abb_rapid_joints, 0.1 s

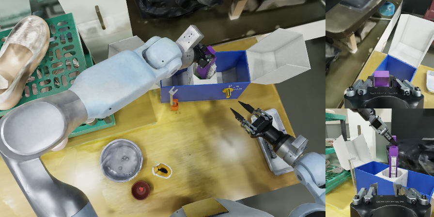R joints -117 50 52 129 37 1 -14, 364 -238 259, 86 44 -26, 45 -89 -1, 36. L joints -51 -77 90 -86 -108 24 5, 549 -194 324, 26 -64 -73, -93 -37 -1, 30. Camera 170 71 1178, 26 -7 -96, -26 -97 0
T_ROB_R: MoveAbsJ [-116.9,49.7,51.8,129.5,37.5,0.9,-14.3], vmax, fine, tool0;
T_ROB_R: g_MoveTo 35.9;
T_ROB_L: MoveAbsJ [-50.9,-76.8,90.3,-85.7,-108.2,23.6,4.8], vmax, fine, tool0;
T_ROB_L: g_MoveTo 29.9;

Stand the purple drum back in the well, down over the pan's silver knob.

T_ROB_R: g_MoveTo 35.7;
T_ROB_L: MoveAbsJ [-47.9,-77.4,91.8,-85.2,-106.9,21.7,3.9], vmax, fine, tool0;
T_ROB_L: g_MoveTo 0.0;
